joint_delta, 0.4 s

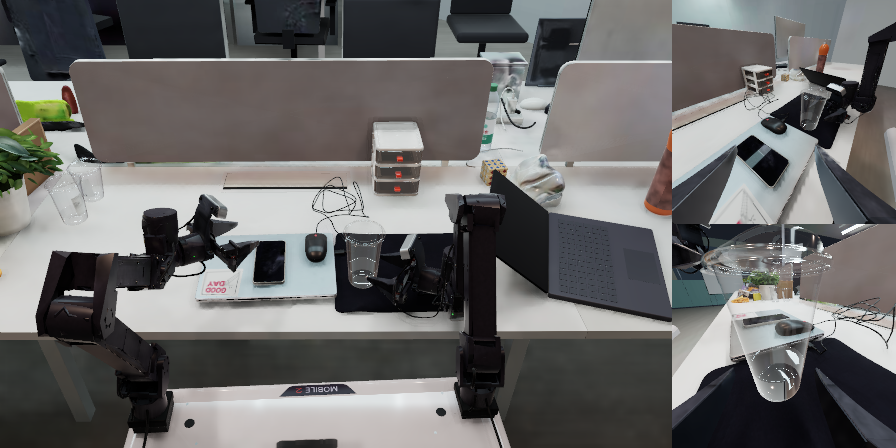R joints -3 127 27 96 -67 -5, 338 -155 53, 43 90 -4, 90 -43 -2, 86. L joints -6 62 23 26 46 9, 300 146 192, 60 -78 -19, -79 -61 1, 85. Camera -623 -7 900, 80 -4 -60, -5 -100 0

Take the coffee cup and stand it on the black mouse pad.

R440223411233501425501 L500500500500500500501
